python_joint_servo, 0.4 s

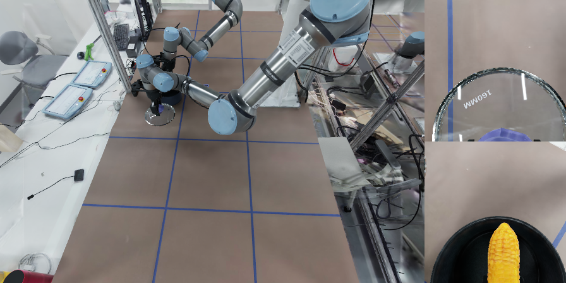R joints 42 -19 42 -61 110 29, 700 49 118, 22 16 -96, 58 -82 -1, 32. L joints -57 -137 -66 -98 -126 -42, 705 292 132, 0 1 -100, -1 -100 -1, 63. Camera 371 1123 1015, 3 -58 -81, -100 -4 -1
right.servo_j([0.726, -0.327, 0.730, -1.062, 1.924, 0.500])
right.gripper.move(0.032)
left.servo_j([-1.002, -2.385, -1.146, -1.707, -2.206, -0.742])
left.gripper.move(0.063)

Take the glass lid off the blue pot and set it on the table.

right.servo_j([0.701, -0.303, 0.618, -0.968, 1.905, 0.515])
right.gripper.move(0.000)
left.servo_j([-0.974, -2.389, -1.068, -1.797, -2.191, -0.771])
left.gripper.move(0.023)
